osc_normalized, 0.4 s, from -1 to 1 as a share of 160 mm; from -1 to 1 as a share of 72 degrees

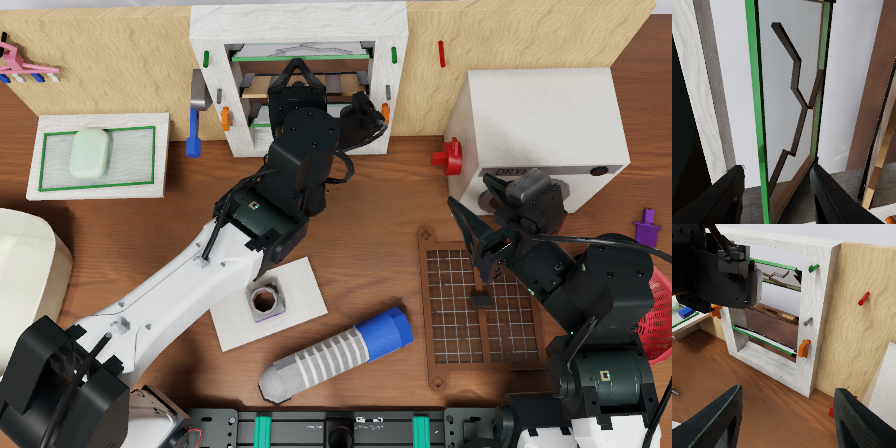R 263 -154 302, 82 54 -20, 55 -84 0, 48. L 427 53 293, 98 4 -21, -21 -2 -98, 36. Camera 13 8 914, 33 0 -94, 0 -100 0

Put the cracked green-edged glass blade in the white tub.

[0.000, 0.000, 0.000, 0.000, 0.000, 0.000, -0.04, 0.130, 0.010, -0.036, 0.003, 0.003, 0.000, 0.22]
